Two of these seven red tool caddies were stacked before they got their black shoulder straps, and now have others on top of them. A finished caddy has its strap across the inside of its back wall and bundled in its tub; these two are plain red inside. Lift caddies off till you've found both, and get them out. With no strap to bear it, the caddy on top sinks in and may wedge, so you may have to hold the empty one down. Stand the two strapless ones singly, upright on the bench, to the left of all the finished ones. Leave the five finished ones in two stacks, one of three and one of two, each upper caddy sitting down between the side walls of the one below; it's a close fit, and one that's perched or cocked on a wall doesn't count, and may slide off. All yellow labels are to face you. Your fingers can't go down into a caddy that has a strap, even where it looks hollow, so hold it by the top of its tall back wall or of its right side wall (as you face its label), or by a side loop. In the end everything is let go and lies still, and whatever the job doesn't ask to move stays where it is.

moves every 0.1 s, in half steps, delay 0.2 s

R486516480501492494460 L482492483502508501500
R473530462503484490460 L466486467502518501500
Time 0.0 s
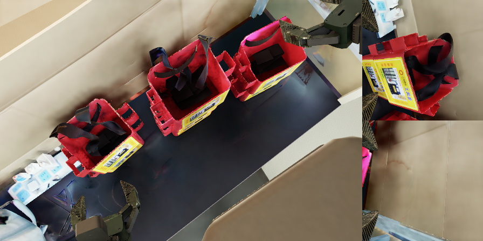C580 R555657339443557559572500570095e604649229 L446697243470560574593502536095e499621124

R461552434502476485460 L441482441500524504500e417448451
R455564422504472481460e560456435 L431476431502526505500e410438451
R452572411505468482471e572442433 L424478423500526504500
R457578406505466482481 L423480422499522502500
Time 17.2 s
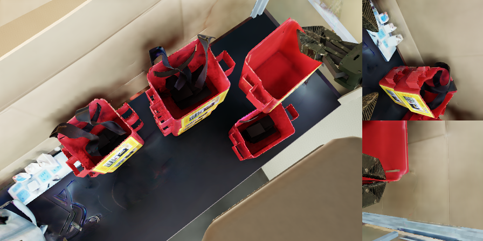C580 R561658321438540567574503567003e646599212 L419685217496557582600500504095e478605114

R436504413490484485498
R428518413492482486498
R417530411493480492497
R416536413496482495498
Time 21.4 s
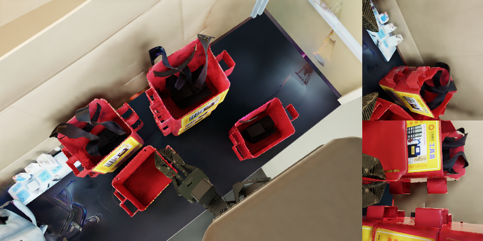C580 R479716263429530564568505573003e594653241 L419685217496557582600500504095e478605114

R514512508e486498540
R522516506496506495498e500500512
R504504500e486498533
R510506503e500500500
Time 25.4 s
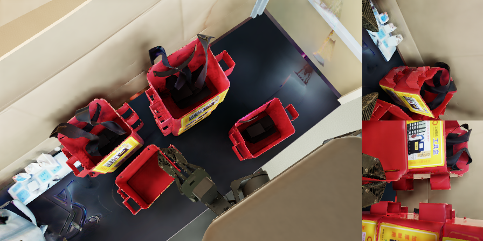C580 R480717263429530563567503574003e591653250 L419685217496557582600500504095e478605114

R495496497e491500511
R507504504e505500487
R494496499e490500513
R507504504e503500486
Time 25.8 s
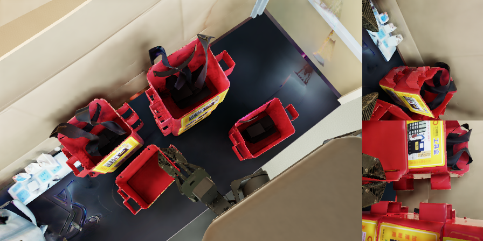C580 R480717263429530563567503574003e591653250 L419685217496557582600500504095e478605114

R495498497e491500511
R507504504e503500486
R495496497e491500511
R507502504e503500486
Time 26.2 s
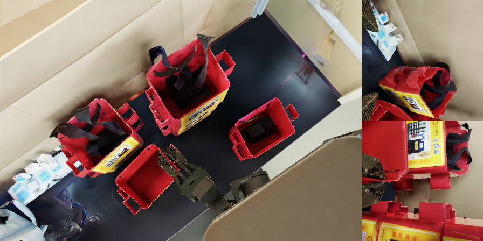C580 R480717264429530563567503574003e591653250 L419685217496557582600500504095e478605114

R495498497e491500511
R507504504e503500486
R495498497
R505504503
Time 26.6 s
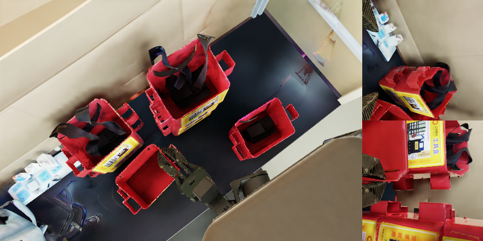C580 R480717264429530564567503574003e592653249 L419685217496557582600500504095e478605114

hold
hold
hold
hold
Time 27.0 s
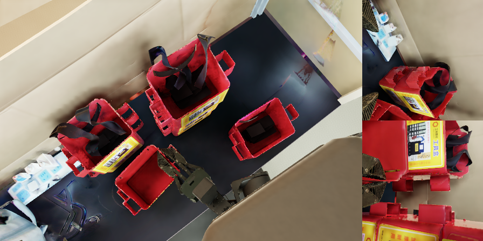C580 R481718264430531564568503573003e592653248 L419685217496557582600500504095e478605114

hold
hold
hold
hold
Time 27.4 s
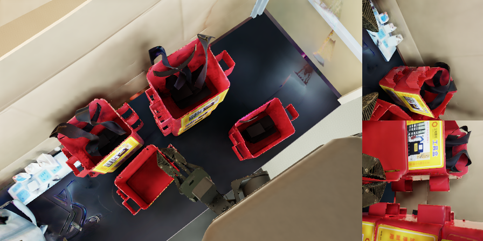C580 R480717264430531564568503573003e592653248 L419685217496557582600500504095e478605114

hold
R500500500500500500529
R500500500500500500529
R500500500500500500525
R502500501500500500511
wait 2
